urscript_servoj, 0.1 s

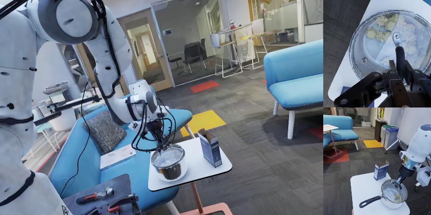R joints -1 33 35 -133 -50 157 59, 396 329 159, 6 4 -100, -27 96 2, 13. Camera 312 -456 624, 16 93 -32, 92 -25 -28
servoj([-0.0175, 0.5742, 0.6080, -2.3163, -0.8777, 2.7453, 1.0325])
rq_move(216)

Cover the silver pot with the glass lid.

servoj([-0.0208, 0.6350, 0.6388, -2.2381, -0.8041, 2.6310, 0.9608])
rq_move(255)
